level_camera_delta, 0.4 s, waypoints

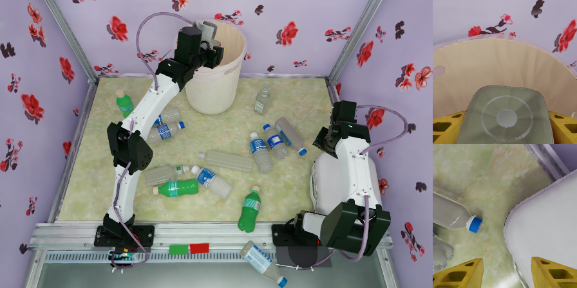R 392 774 429, 25 91 34, 82 -1 -58, 37. L -12 614 732, 40 34 85, 91 0 -42, 53. Camera 946, 1 87 49, 100 -1 0

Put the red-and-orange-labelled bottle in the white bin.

R500499501500500501499 L500499500499500501536
